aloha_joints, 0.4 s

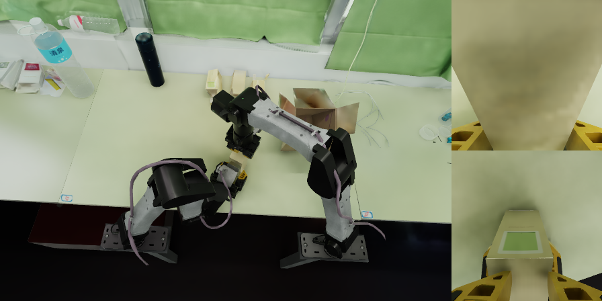R joints 49 120 108 -81 1 76, 264 -16 122, -2 -5 -100, -46 -89 5, 26. L joints -66 125 23 84 -37 -11, 243 3 24, 85 -46 -24, -47 -88 0, 51. Camera -124 31 880, 46 1 -89, 4 -100 1
[-1.157, 2.186, 0.406, 1.465, -0.642, -0.197, 0.54, 0.847, 2.096, 1.894, -1.415, 0.026, 1.325, 0.27]

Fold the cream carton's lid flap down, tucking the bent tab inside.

[-1.159, 2.187, 0.406, 1.464, -0.642, -0.186, 0.51, 0.977, 2.049, 1.871, -1.390, 0.255, 1.461, 0.70]
